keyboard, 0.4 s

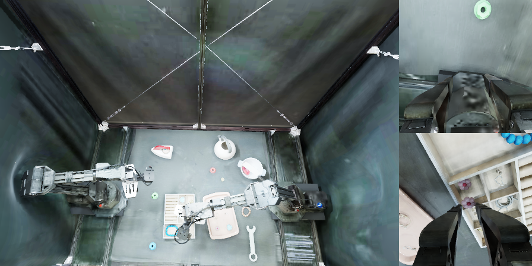R -16 1210 136, 1 100 1, -94 1 34, 17. L -300 1120 262, 0 100 0, 20 0 -98, 39. Camera 1251, 2 90 44, 100 -2 0

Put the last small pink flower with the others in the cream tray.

R> d7 r12 s4 e3 z14
